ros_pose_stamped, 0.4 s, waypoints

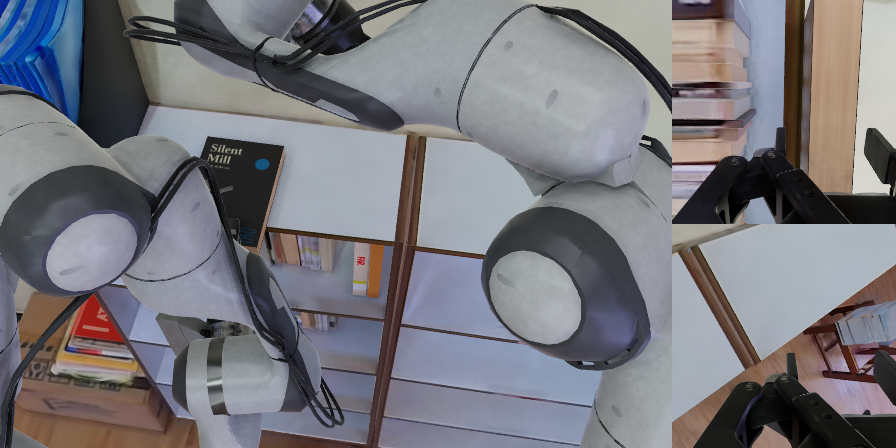R 526 -50 567, 6 -63 -78, -41 -72 55, 60. L 441 174 305, 98 21 0, 0 1 100, 60. Camera -102 -70 1210, 54 8 -84, 15 -99 0
right_pose: {position: {x: 0.5256, y: -0.0500, z: 0.5668}, orientation: {x: 0.923, y: -0.190, z: 0.097, w: 0.319}}
right_gripper: {position: 0.0597}
left_pose: {position: {x: 0.4411, y: 0.1742, z: 0.3048}, orientation: {x: 0.442, y: 0.552, z: 0.548, w: 0.447}}
left_gripper: {position: 0.0597}

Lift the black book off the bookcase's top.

right_pose: {position: {x: 0.5255, y: -0.0501, z: 0.5668}, orientation: {x: 0.924, y: -0.195, z: 0.095, w: 0.315}}
right_gripper: {position: 0.0588}
left_pose: {position: {x: 0.4468, y: 0.1738, z: 0.3040}, orientation: {x: 0.441, y: 0.551, z: 0.553, w: 0.443}}
left_gripper: {position: 0.0150}
